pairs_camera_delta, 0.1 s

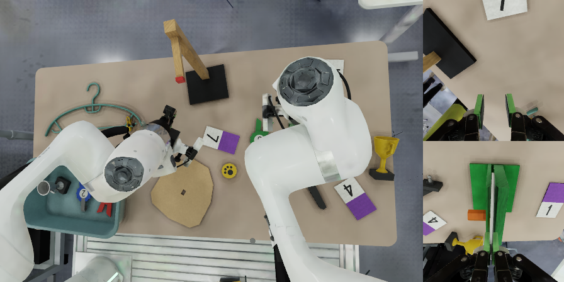R 268 -52 660, 41 7 91, 5 -100 6, 5. L -124 -61 804, 11 -36 93, -40 84 37, 33. Camera 860, -19 -6 -98

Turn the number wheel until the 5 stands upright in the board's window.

R: position x=-4 y=+0 z=+0 rotation rx=+0.1 ry=+4.9 rz=-0.3 grip=-5 | L: position x=-26 y=-2 z=+7 rotation rx=-2.6 ry=-0.8 rz=-2.6 grip=+1
